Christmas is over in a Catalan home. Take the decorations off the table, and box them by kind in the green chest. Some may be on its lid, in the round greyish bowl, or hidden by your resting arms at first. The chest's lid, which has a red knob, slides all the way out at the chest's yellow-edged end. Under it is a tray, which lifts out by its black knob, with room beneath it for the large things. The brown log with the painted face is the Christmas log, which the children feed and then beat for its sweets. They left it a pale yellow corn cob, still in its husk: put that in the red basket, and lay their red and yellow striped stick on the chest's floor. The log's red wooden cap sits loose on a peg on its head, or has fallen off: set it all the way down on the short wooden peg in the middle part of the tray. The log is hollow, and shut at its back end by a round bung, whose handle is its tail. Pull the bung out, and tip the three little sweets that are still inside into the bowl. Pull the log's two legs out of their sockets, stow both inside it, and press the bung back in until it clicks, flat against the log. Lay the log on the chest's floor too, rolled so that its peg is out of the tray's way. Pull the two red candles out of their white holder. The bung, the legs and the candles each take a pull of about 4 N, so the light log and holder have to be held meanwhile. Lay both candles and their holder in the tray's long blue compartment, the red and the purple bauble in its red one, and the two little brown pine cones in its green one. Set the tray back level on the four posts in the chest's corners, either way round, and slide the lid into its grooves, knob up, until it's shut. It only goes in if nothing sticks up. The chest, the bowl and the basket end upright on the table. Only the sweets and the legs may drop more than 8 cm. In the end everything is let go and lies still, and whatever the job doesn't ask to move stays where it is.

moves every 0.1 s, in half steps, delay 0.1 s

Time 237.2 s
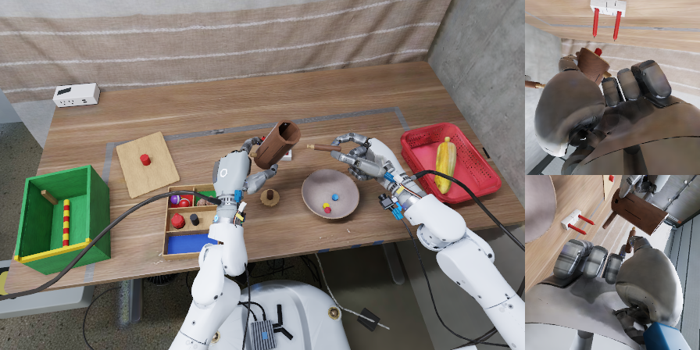C557 R544648366401510513485476404010e628648240 L505665370549562561447465578057e454663226

R539494530516486466493 L511564527482502531490
R533492529516486466493 L511562527482502529490
R525492527518486467493 L512564525482504529490
R514492525518486467493 L508548522485502524490
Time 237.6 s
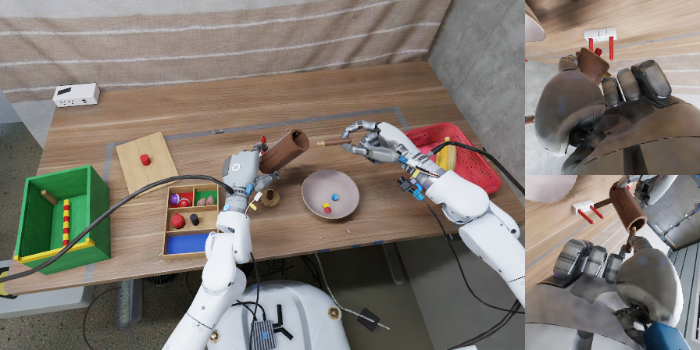C557 R551647371405531505491490401010e635642249 L507679375535579551457465583057e453662234

R506494523517486464493 L507534518491502517490
R502492523516484466493 L504514509497500507490
R500492520516484466493 L499506504
R492494521516486466493
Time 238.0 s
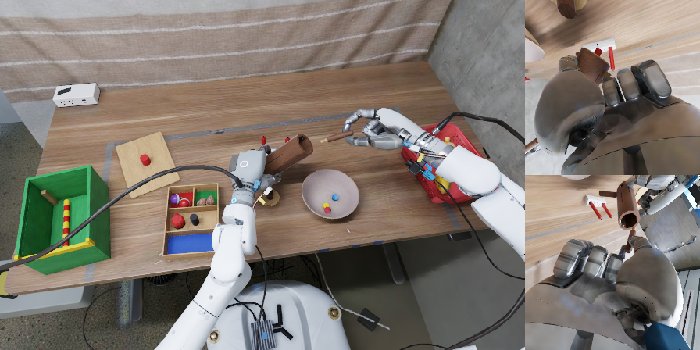C557 R552646375415553501501503400010e639635259 L509685377527585546461466586057e453662239

R483494517516486466493
R469494513516484466493
R461492513516484466493
R466492510513488474493
